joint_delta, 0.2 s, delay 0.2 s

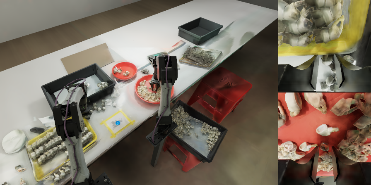R joints -39 116 82 -56 0 23, 273 -452 19, 0 1 -100, -88 -47 0, 27. L joints -28 135 113 -75 -17 -113, 396 60 17, 3 32 -95, 99 -11 -1, 33. Camera -211 120 837, 50 -42 -76, -65 -76 0

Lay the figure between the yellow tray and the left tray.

R500500500500500500473 L501503508493499500467
